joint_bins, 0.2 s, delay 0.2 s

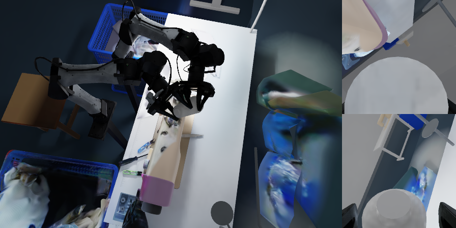R joints 18 76 73 -17 51 73, 395 -167 362, 80 -56 -22, -47 -35 -81, 79. L joints -17 116 120 -47 60 -102, 426 -126 326, 8 -94 -34, 80 -14 58, 63. Camera 422 -440 1064, -8 34 -94, 97 23 0

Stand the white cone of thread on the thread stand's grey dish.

128 128 128 127 128 128 206 128 128 128 128 128 128 105
